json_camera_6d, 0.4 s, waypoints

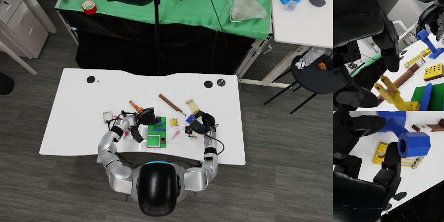R 169 56 1099, -56 9 82, 12 -98 18, 26, tips 4 70 133, 2 103 128, -42 45 65. L -80 37 1046, 17 -23 96, -99 -6 16, 43, tips 12 -58 128, 11 -110 133, -36 -43 60. Camera 1091, 0 -36 -93
{"right": {"position": [0.169, 0.056, 1.099], "rotation": [-0.819, -0.198, -0.539, 0.117, -0.977, 0.181], "gripper": 0.026, "thumb": [0.004, 0.070, 0.133], "index": [0.002, 0.103, 0.128], "middle": [-0.042, 0.045, 0.065]}, "left": {"position": [-0.080, 0.037, 1.046], "rotation": [-0.026, 0.972, 0.235, -0.986, -0.064, 0.157], "gripper": 0.043, "thumb": [0.012, -0.058, 0.128], "index": [0.011, -0.110, 0.133], "middle": [-0.036, -0.043, 0.060]}}

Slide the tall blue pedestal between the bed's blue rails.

{"right": {"position": [0.164, 0.052, 1.098], "rotation": [-0.817, -0.178, -0.549, 0.101, -0.981, 0.168], "gripper": 0.022, "thumb": [0.004, 0.070, 0.133], "index": [0.002, 0.104, 0.128], "middle": [-0.042, 0.045, 0.065]}, "left": {"position": [-0.080, 0.037, 1.046], "rotation": [-0.026, 0.972, 0.235, -0.986, -0.065, 0.157], "gripper": 0.050, "thumb": [0.012, -0.058, 0.128], "index": [0.011, -0.110, 0.133], "middle": [-0.036, -0.043, 0.060]}}
